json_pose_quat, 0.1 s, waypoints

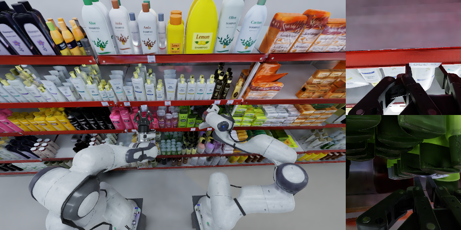R 621 -245 509, 87 26 -42, -28 96 2, 14. L 515 142 620, 82 -3 58, 0 100 5, 40. Camera -129 -18 1276, 66 -4 -75, -4 -100 1
{"right": {"position": [0.621, -0.245, 0.509], "rotation": [0.534, -0.111, 0.834, 0.085], "gripper": 0.014}, "left": {"position": [0.515, 0.142, 0.620], "rotation": [0.888, 0.023, 0.460, 0.011], "gripper": 0.040}}

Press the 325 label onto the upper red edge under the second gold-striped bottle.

{"right": {"position": [0.621, -0.261, 0.505], "rotation": [0.527, -0.115, 0.839, 0.071]}, "left": {"position": [0.515, 0.144, 0.633], "rotation": [0.901, 0.038, 0.431, 0.018], "gripper": 0.028}}
